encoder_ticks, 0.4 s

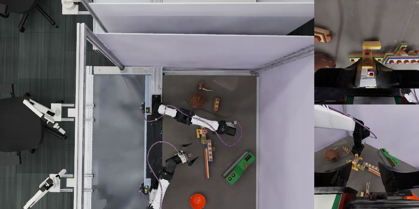R joints 70 76 57 16 43 -9, 253 28 300, 89 46 -5, 46 -87 19, 89. L joints -17 128 116 -70 1 -27, 417 162 81, 12 -5 -99, 18 -98 8, 31. Camera 56 289 2009, -3 2 -100, 100 1 -3
2848,2910,2691,2234,2536,1940,89,1851,3504,3368,1250,2057,1740,31

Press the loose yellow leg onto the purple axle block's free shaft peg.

2847,3109,2737,2401,2657,1973,88,1808,3462,3319,1294,1970,1609,0
